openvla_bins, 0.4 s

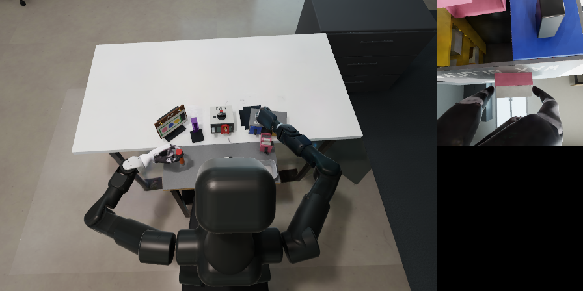R 234 -154 1287, 22 -46 86, -96 -26 11, 54, tips 0 86 170, 0 156 180, -12 94 122, -29 102 125, -46 106 121. L -166 47 1113, 91 37 -18, 41 -82 40, 22, tips -2 108 157, -2 156 162, 11 110 106, 31 106 108, 49 108 108. Camera 1174, -1 -46 -89

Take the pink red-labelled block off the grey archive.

129 128 128 128 128 128 36 128 130 127 128 121 128 128 128 128 128 128 128 128 128 128 128 128 128 128 128 128 0 128 128 128 128 128 128 128 128 128 128 128 128 128 128 128
